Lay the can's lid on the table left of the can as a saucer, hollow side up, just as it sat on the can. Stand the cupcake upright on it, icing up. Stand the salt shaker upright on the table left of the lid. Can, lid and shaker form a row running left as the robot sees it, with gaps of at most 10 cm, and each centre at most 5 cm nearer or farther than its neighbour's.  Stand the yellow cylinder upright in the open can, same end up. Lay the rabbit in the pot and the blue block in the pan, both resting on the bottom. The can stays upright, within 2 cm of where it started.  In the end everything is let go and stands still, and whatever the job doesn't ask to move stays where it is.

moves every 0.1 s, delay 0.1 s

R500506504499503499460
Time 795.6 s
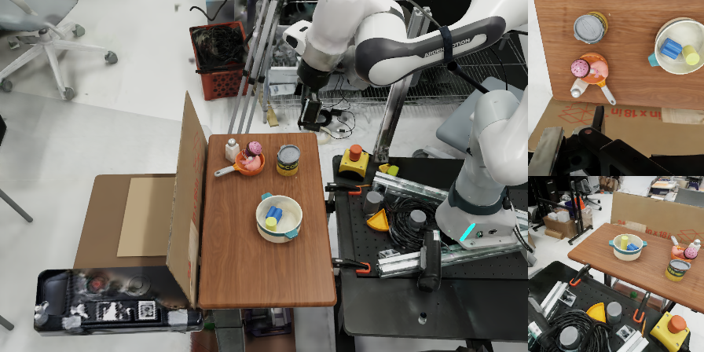C550 R522709473480597511505513401088e654631456

R501513508498506499460
R501531519496515498460
R501546529495523497460
R500562538493530496460
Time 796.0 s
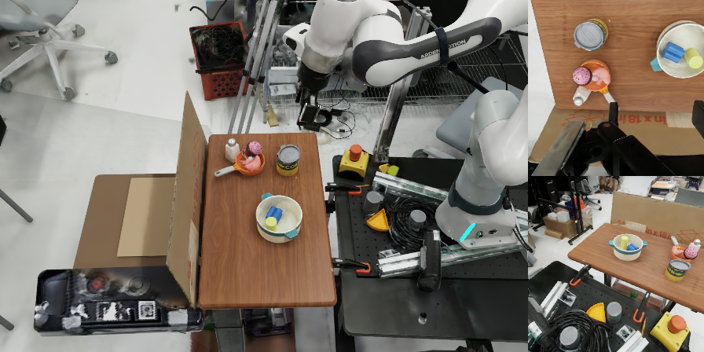C550 R523715476483598511495510401058e651631456

R499573544493535495464
R499578546493538494473
R498579546493539493482
R497579545494539493491
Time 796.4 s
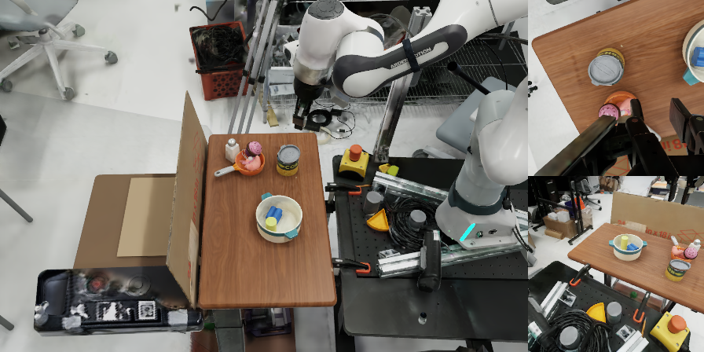C550 R525737490494599509462506408022e638630458

R496577545496539493500
R494571543497537494500
R492565540498534494500
R491554534499528495500
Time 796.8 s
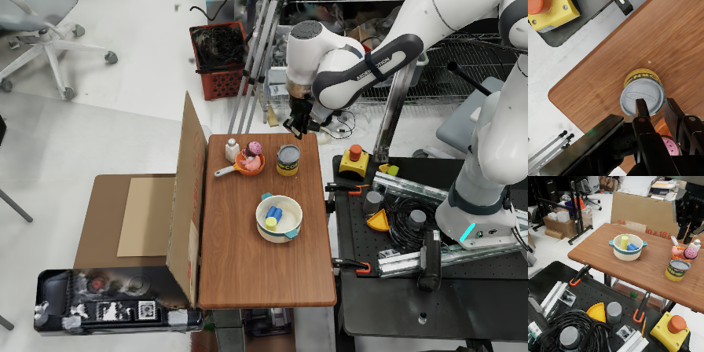C550 R527757500503600506435507424021e623632463

R490545528500524496500
R490532520500517498500
R491521513500512499500
R492510508500507500500
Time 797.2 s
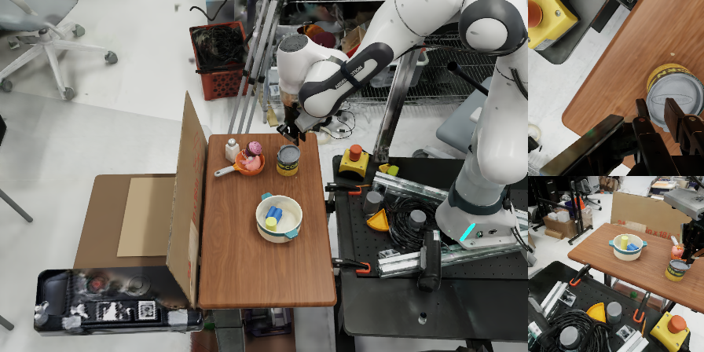C550 R526772508510599504420511441021e610636468

R492503505500505501500
R493499504500504502500
R494498504500503502500
R495499503500503501500
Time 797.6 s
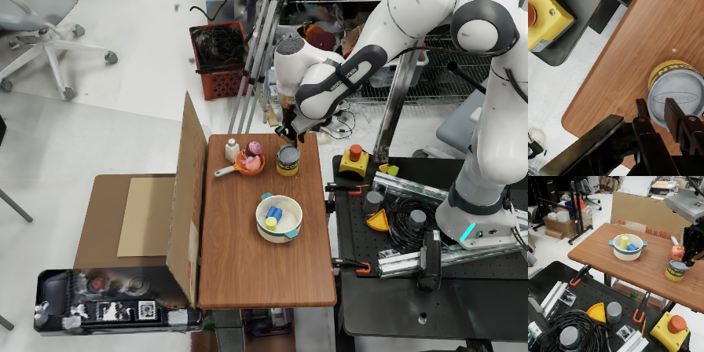C550 R526773509510599504419511442021e607637469

R496499503
R496499503
R497500502
R498501501
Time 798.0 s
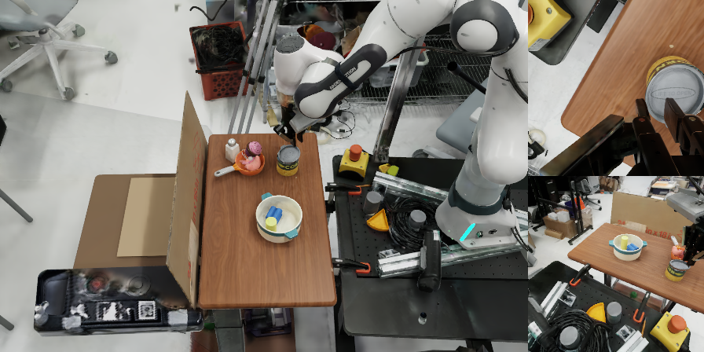C550 R525773509509599504418510444021e607637469

R500501500
hold
hold
hold
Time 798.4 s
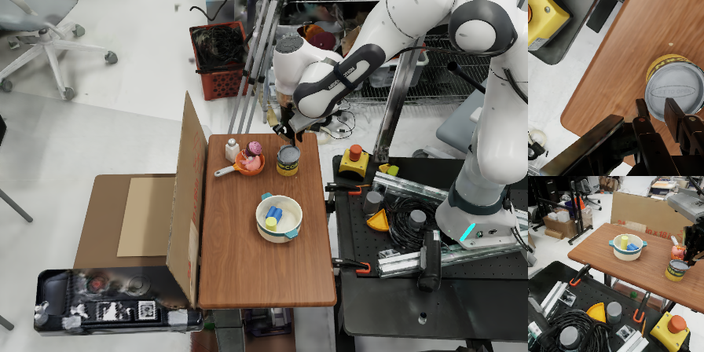C550 R525773510509599504417510444021e606638469

hold
R500507501500497500500
R500514502500494500500
R501522502500494500500
R503527502500494500500
R504521502500494500500
R504513502500495500500
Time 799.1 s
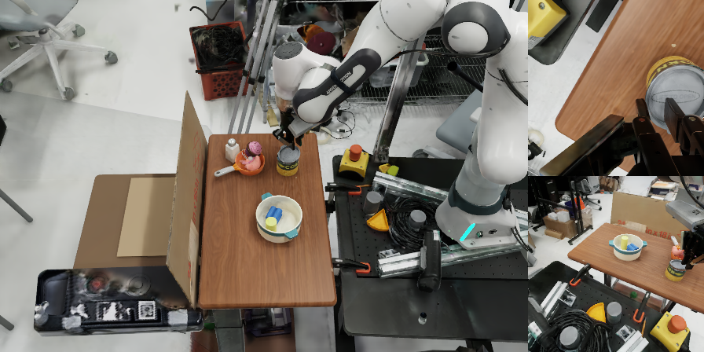C550 R524780510510599504419510443021e603639470

R504505501500496501500
R504500501500496501500
R504499500500496501500
R504499500500496501500
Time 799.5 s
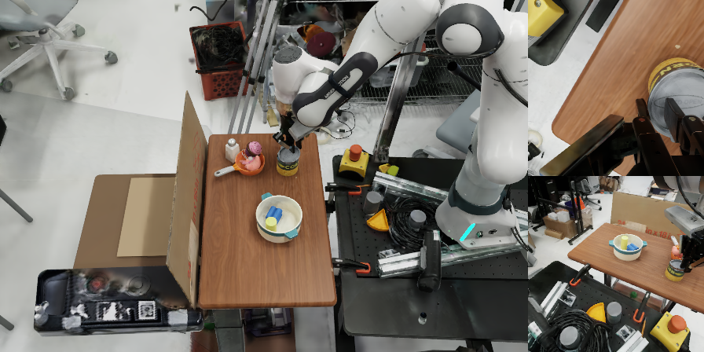C550 R524781510510599504419510442021e602640471

R505499499500497501493
R505499499500497501493
R505499499500497501480
R505498499500498500485
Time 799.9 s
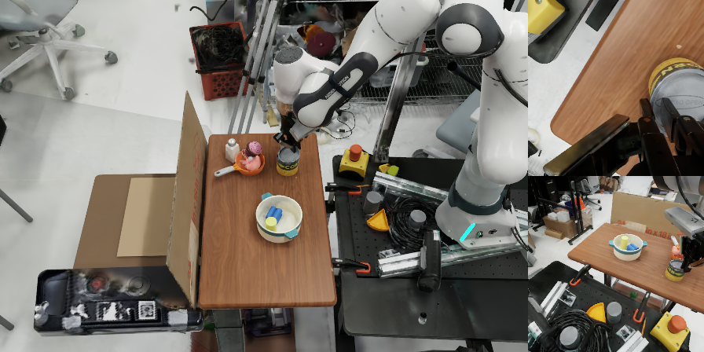C550 R525782510509599504420510440011e602640471

R504497499500499500488
R503497498500500500493
R502491499500500500493
R501485499500500500493
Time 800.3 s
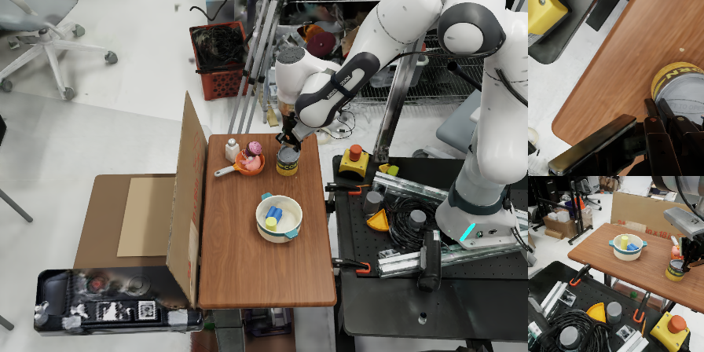C550 R526781510509600504421510440006e603640471

R501479498
R502475497500499500493
R506478482497496502493
R508482468494494504494
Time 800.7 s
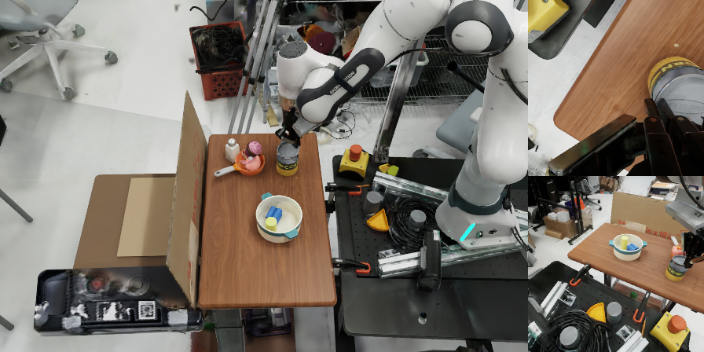C550 R525775510506600505421508439006e607637469

R510491451492491507493
R510498442490489510494
R509509448492491510494
R509517457493492509494
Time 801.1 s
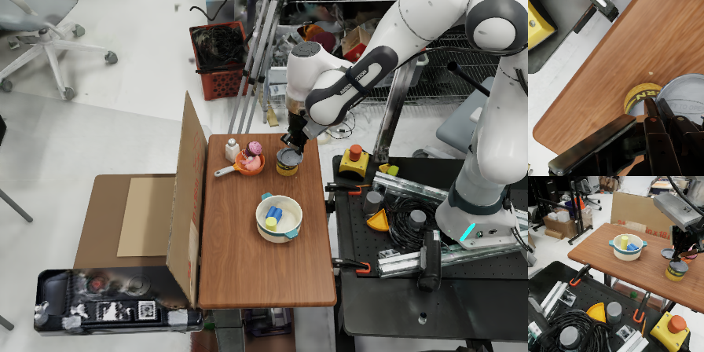C550 R527774498499600498427498432006e613635466

R506518473496496506494
R502517484497498504494
R498511492
R495507495
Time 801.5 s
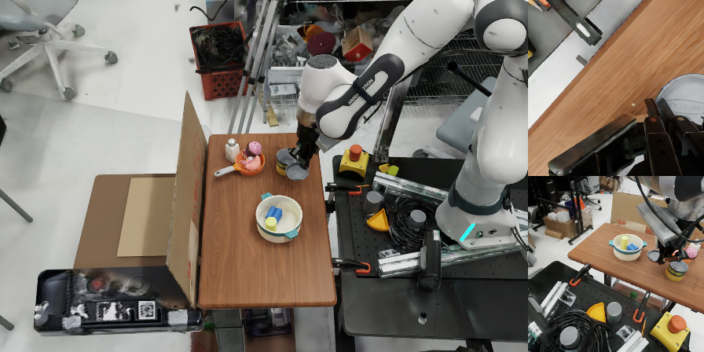C550 R530779490493600493431490428006e615634465

R493505497
R493504497
R493504497
R493504497
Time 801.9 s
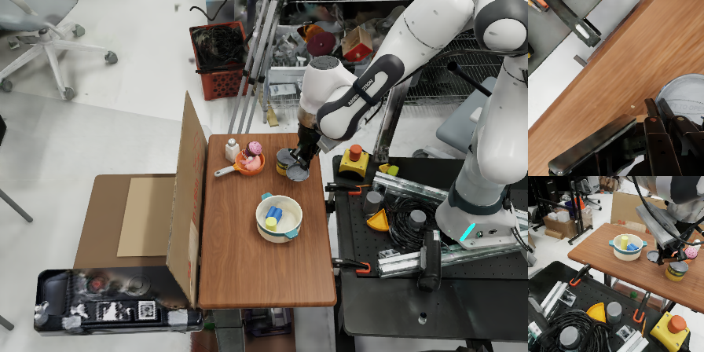C550 R530779490492599493431489428006e614634465

R494504498
R494503499
R495501500
R497500501
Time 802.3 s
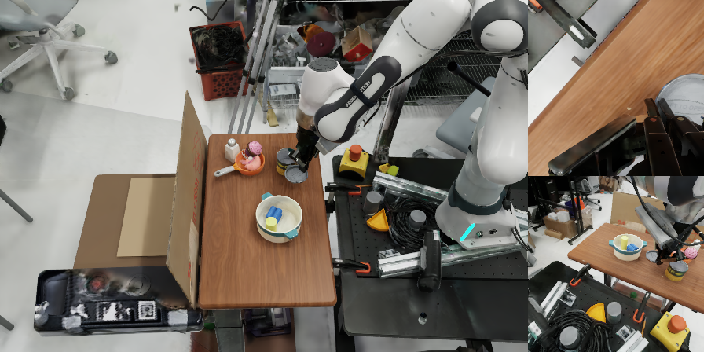C550 R529780489492599492431489428006e613634465

hold
hold
hold
R502499500
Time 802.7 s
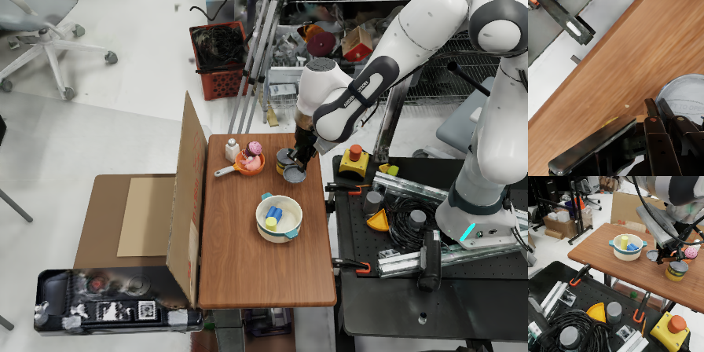C550 R528780489492599492431489428006e612635465

R502499500
R502499500
R502499500
R502499500
R502499500
R502499500
R502499500
R502499500
R502499500
R502499500
R502499500
R500506501499500499494
R498512502
R498522502497499498494
R498531503497499497494
R496537504497499497494
R494540505
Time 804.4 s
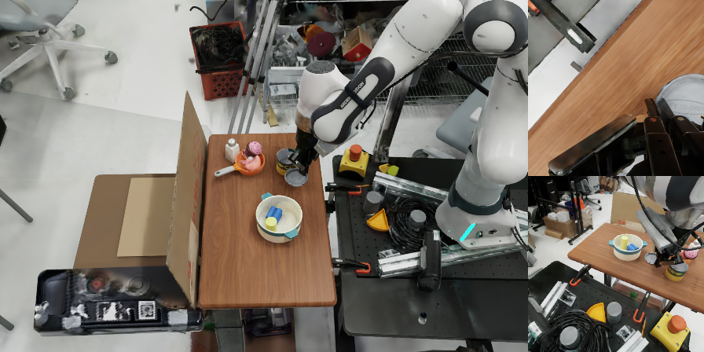C550 R530785488495599489431489429006e609636466

R492537504
R491535503
R490525502
R490516503
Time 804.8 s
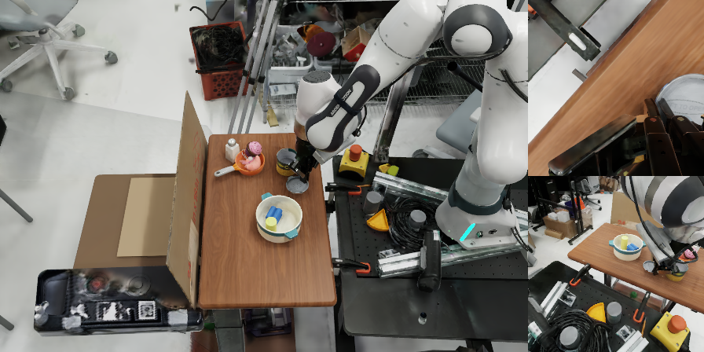C550 R531793489497599488431489429006e602639468

R490510503
R490506503
R491505502501500502516
R492505502501500502516
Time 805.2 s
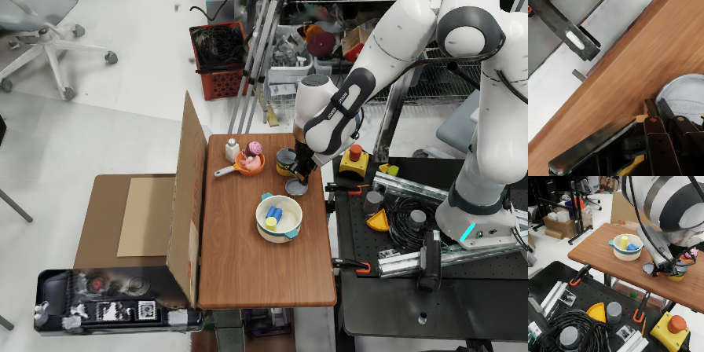C550 R530795489497599488431489429006e600641469

R494505501500500502515
R497505501500500501506
R498496501
R499487501
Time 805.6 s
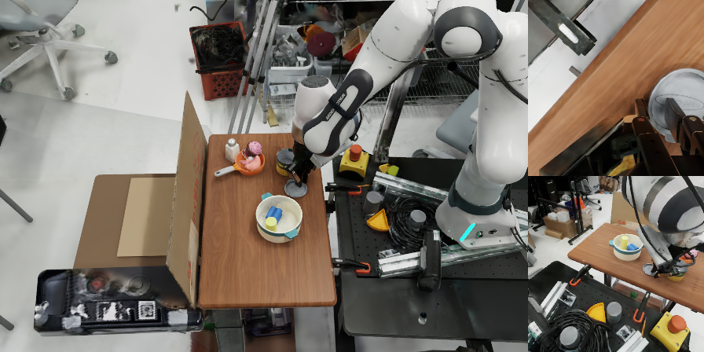C550 R529796489495599488431488429022e599641470

R500466500
R502447499
R500429501500499499534
R497417504501500498534
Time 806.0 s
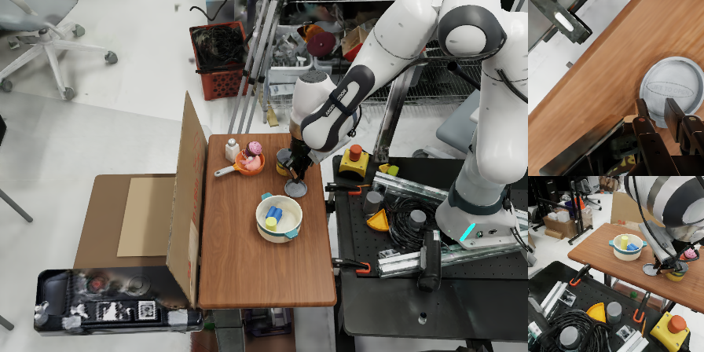C550 R525788490494599488432487428024e603639469

R481427513502501497531
R466443521504501497523
R450469529505501496514
R439491535505500494506
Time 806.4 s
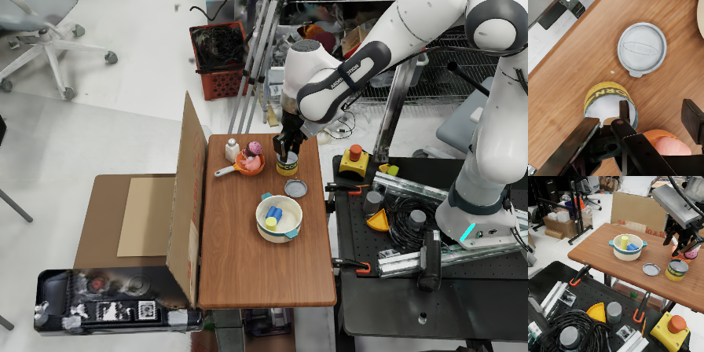C550 R515768495492599490434488426056e609637467

R431506539506500493500
R425515542506500492500
R428517540506501493500
R432515538506501493500
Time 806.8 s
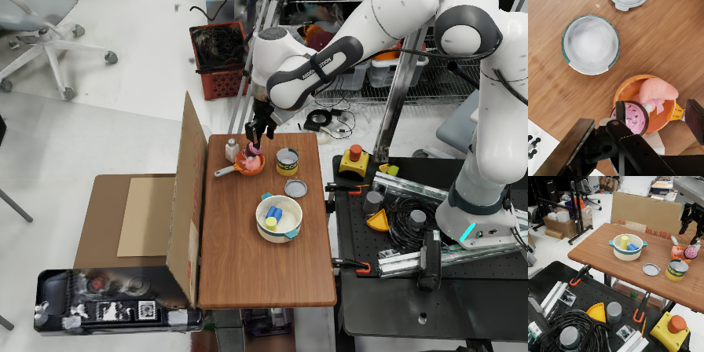C550 R495769506494600494435492424056e596644472

R444512533506501494500
R453509528506501494500
R468506520505502494500
R479504515505502495500
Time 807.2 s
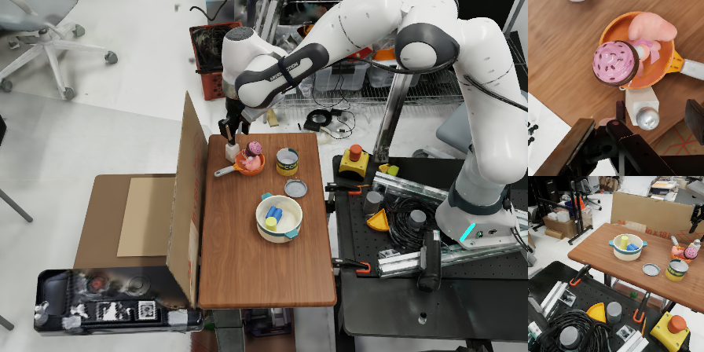C550 R481773513496600496436494423056e584654476

R490501510504502495500
R497497506504502495500
R501495504504502495500
R503493503504502496500
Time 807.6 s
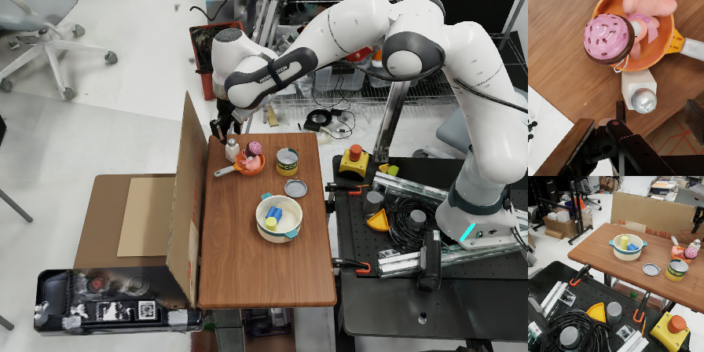C550 R476775515497600497436495423056e580659477

R505493503504503496500
R506494503504503496500
R505495502503502497500
R503496500502501498500
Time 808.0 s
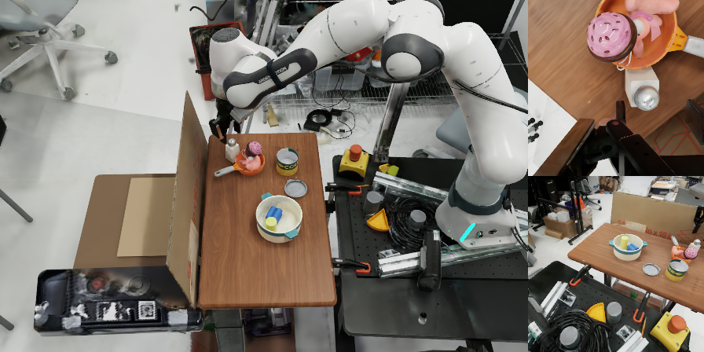C550 R476775516499600499435499424056e579660477

R503497500
R502498500
R502498500
R502498500
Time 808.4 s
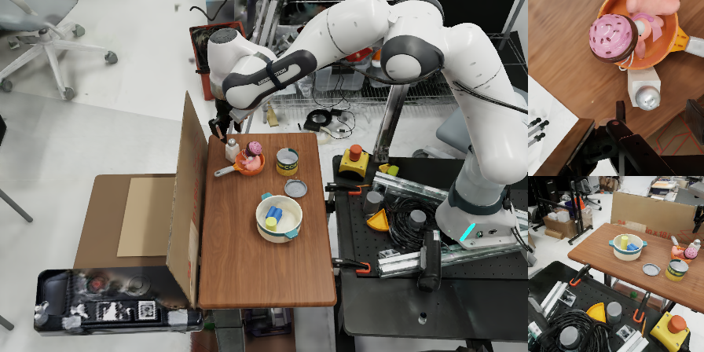C550 R477774516500600501435501424056e579660476

R501498499
R501498499
R501499499
hold
hold
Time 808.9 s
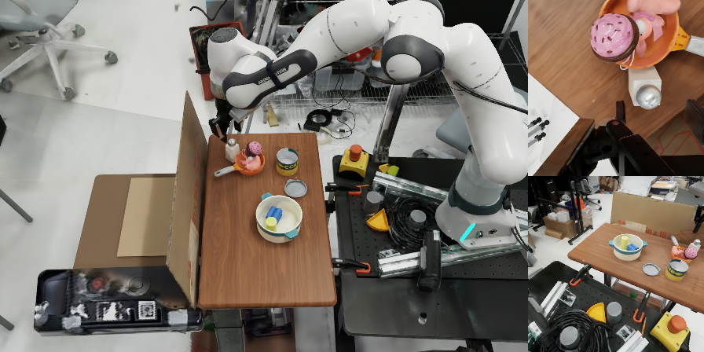C550 R477774516500600501435501424056e579659476

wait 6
R500508500
R498515501
R497525501
R496534502500499501500
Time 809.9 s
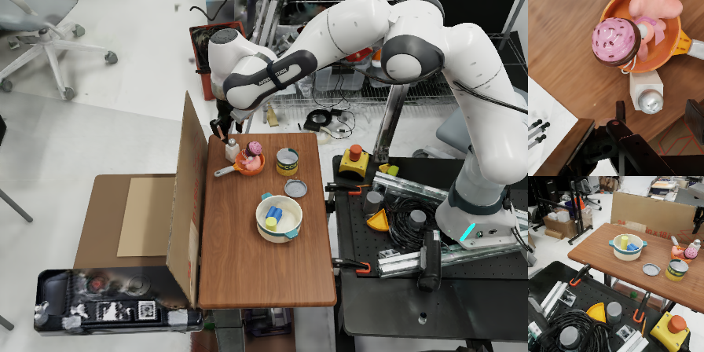C550 R478776515502600500435501424056e579660476

R494538502
R493539502
R492529502
R491519503500499503500
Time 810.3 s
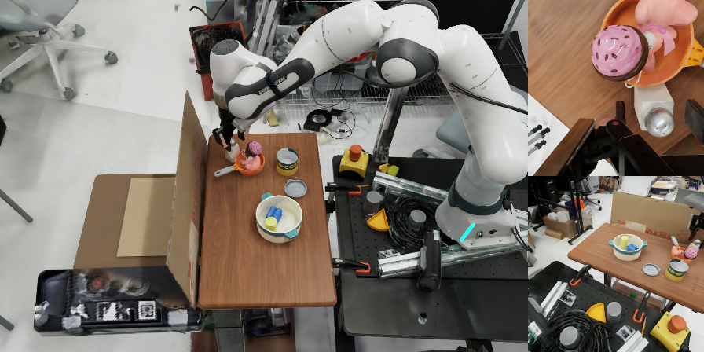C550 R479785515503600500435502424056e577662476

R491510503500499503496
R491506503500499503500
R491505503500499503491
R491505503500499503493
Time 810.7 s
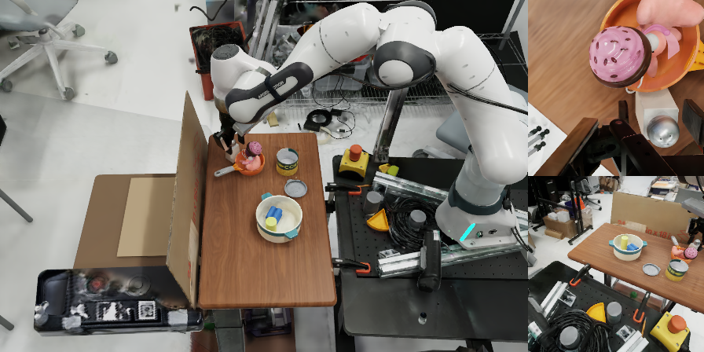C550 R479786515502600500435502424050e576664477

R493505502500499502489
R495505501499499501493
R497504501499499501460
R497502500499499501461
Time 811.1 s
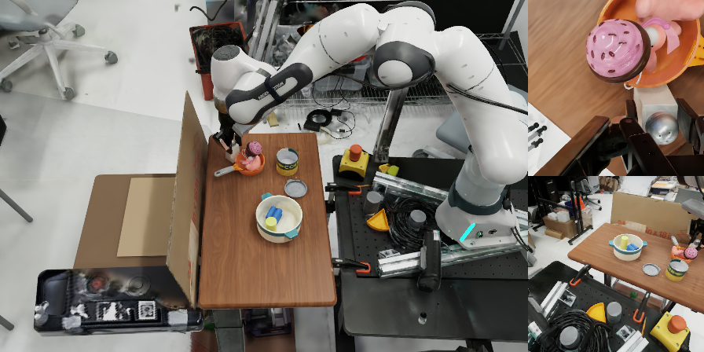C550 R478787516501600500435501424036e576664477

R497500500500500501464
R498499499500500500469
R499492499500500500469
R499484499500500500469
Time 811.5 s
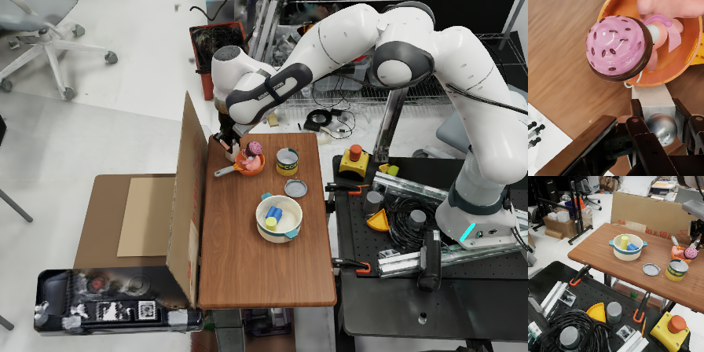C550 R478787516500600500436500423030e576664477

R502461497
R506440495499498499490
R520421484499492498490
R532410474499486498490
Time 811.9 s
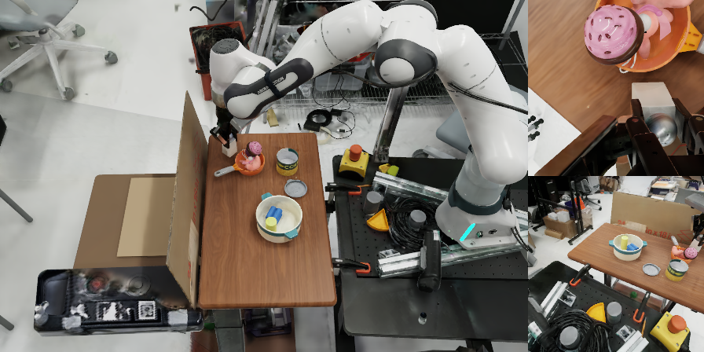C550 R476777516498600501438499422030e580660476

R550418460500478497490
R566432449500471497490
R580454440501465497490
R589471436502462497490
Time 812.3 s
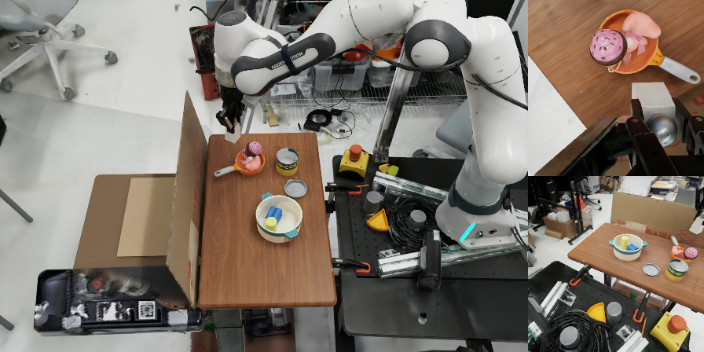C550 R484755504497600498460497409030e593647471

R593483435503460497490
R593488436503459499490
R590496438503459500490
R588502441503460501490
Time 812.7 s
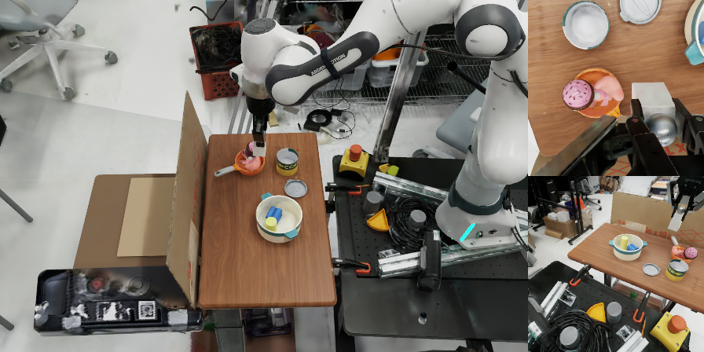C550 R502752487500600497495497400030e608637465

R581520447503464501490
R574536453503467502490
R560552465502475502490
R547563475502481501490
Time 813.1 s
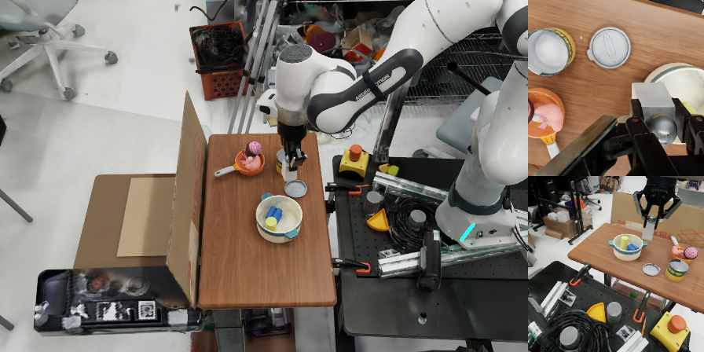C550 R523760469501600499534499406030e621632459

R532559487501488501490
R520553494501493500490
R511539498501496500490
R506528500
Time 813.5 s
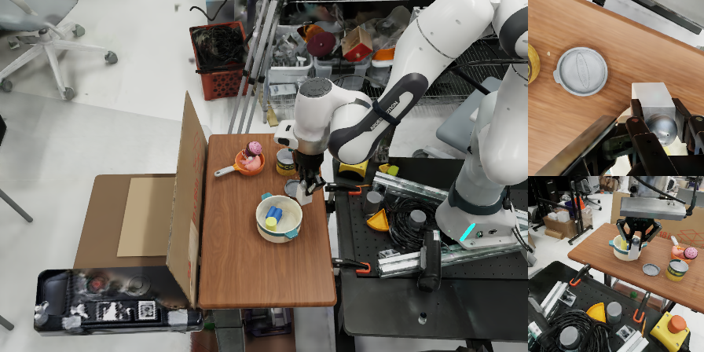C550 R531776465500600499543499410030e618633459

R504516501
R504507501
R504502501
R504499502
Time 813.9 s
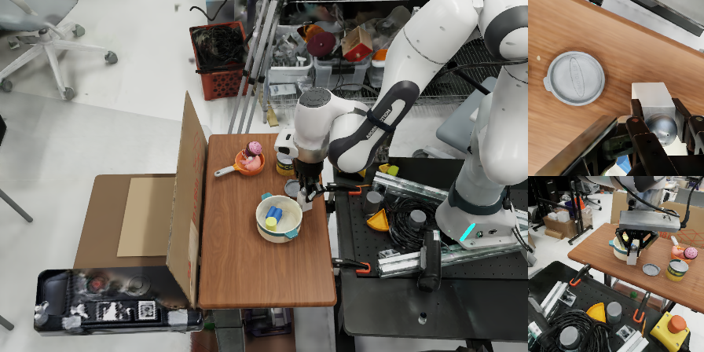C550 R531781465500600498543498410030e614634459

R504499502
R504499502
R504499501
R504499501
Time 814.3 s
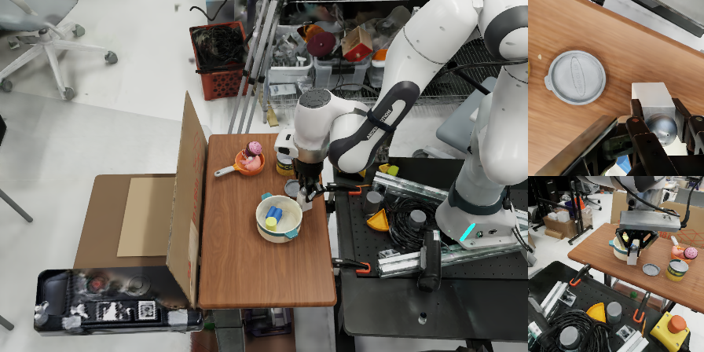C550 R531781465500600499545499411030e614634459

R504499501
R504499501
R503498500
R502497500
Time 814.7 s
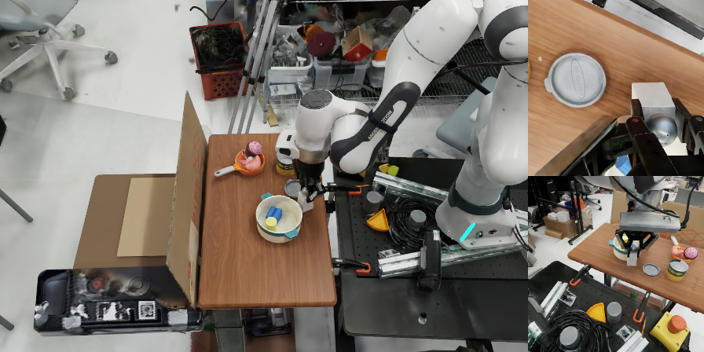C550 R532781466500600500545500411030e614634459

R501497499
R500498500
hold
hold
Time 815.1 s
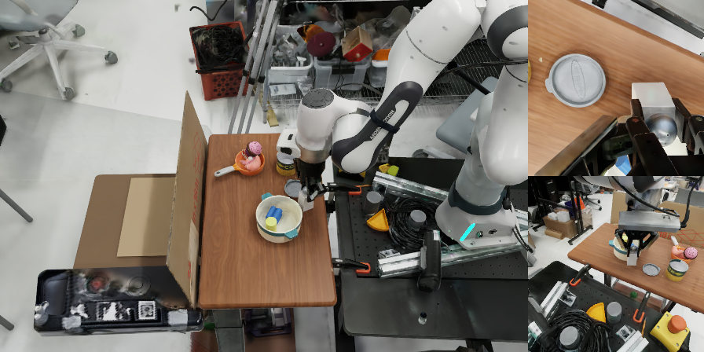C550 R532780465500600500544500410030e615633459

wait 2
R499508500
R498515501
R498522501
R498528501
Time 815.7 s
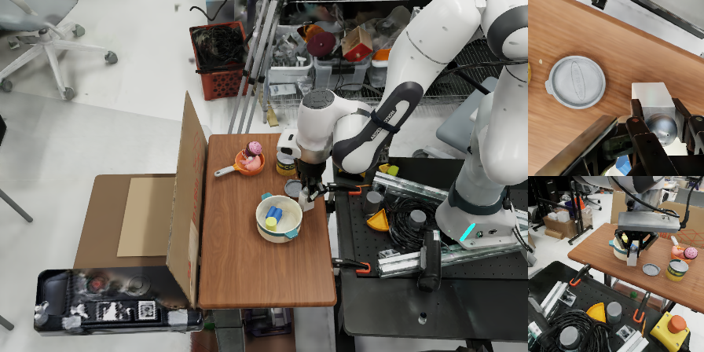C550 R532781466500600500544500410030e615634459

R498524500
R497518500
R496511500
R495507500
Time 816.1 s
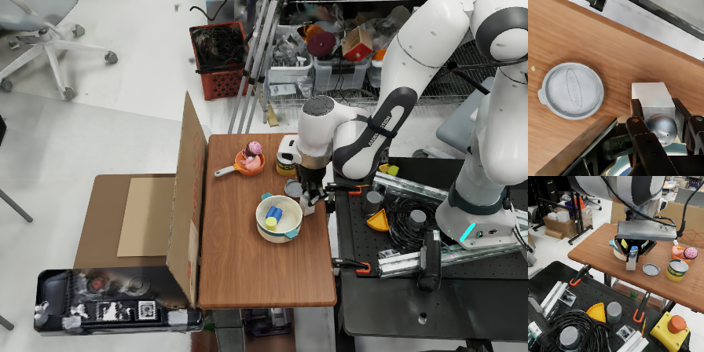C550 R533786466500600500544500410030e611635460

R495505500500500500518
R495505500500500500518
R496505500500500500518
R496504500500500500512
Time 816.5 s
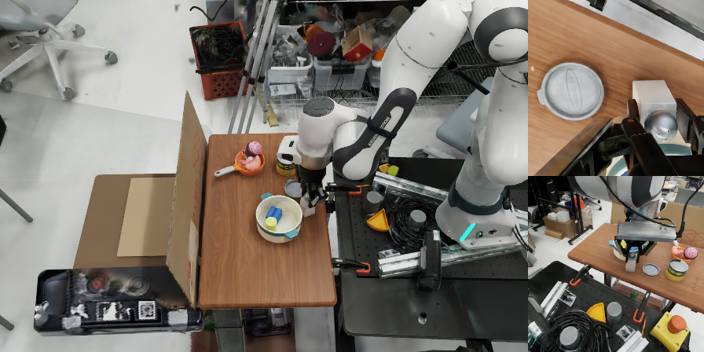C550 R533787466500600500544500410044e610635460

R496495500
R497485500
R499471500
R502458500
